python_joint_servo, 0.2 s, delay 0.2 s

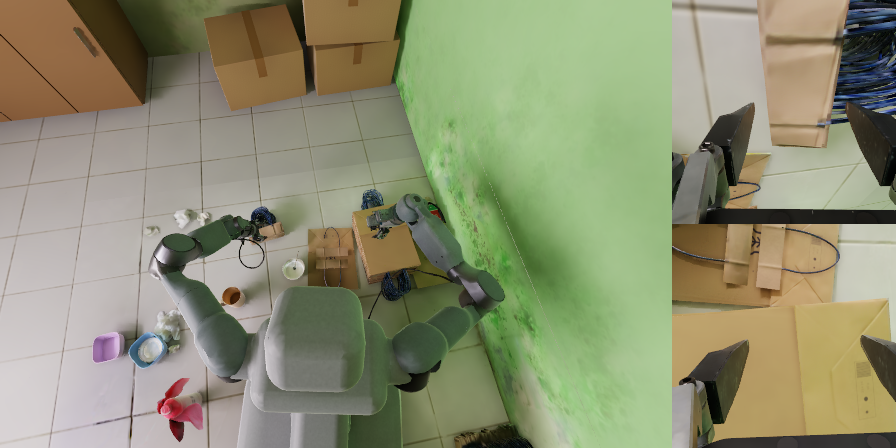R joints -12 43 -29 84 -6 -13 -70, 523 -180 280, 12 34 -93, 96 20 20, 74. L joints -12 -47 101 -61 126 -1 -19, 563 311 107, 32 -27 -91, 91 36 22, 60. Camera -11 -21 1550, 40 -1 -92, 3 -100 2
right.servo_j([-0.218, 0.749, -0.505, 1.472, -0.105, -0.233, -1.227])
right.gripper.move(0.074)
left.servo_j([-0.208, -0.817, 1.758, -1.059, 2.192, -0.021, -0.332])
left.gripper.move(0.060)

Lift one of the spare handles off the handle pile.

right.servo_j([-0.177, 0.786, -0.533, 1.419, -0.141, -0.154, -1.257])
left.servo_j([-0.169, -0.842, 1.753, -0.995, 2.184, 0.012, -0.344])
left.gripper.move(0.061)
